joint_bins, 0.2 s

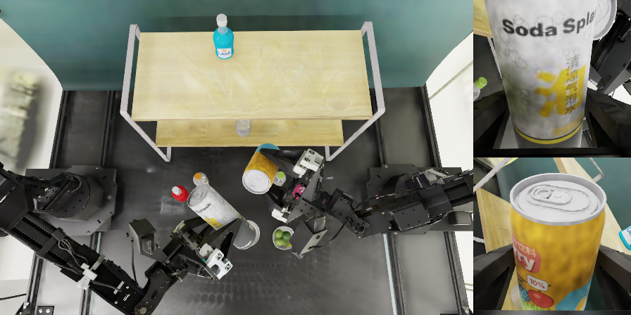R joints 19 -14 37 77 -53 -115, 22 -45 333, 53 85 -7, 57 -29 77, 54. L joints -36 6 13 -96 -81 23, -75 23 316, 72 -68 -16, -37 -56 74, 50. Camera -117 -4 894, 27 2 -96, 0 -100 -2

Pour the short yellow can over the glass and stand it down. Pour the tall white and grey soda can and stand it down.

124 130 138 108 139 131 51 125 138 126 132 134 99 22
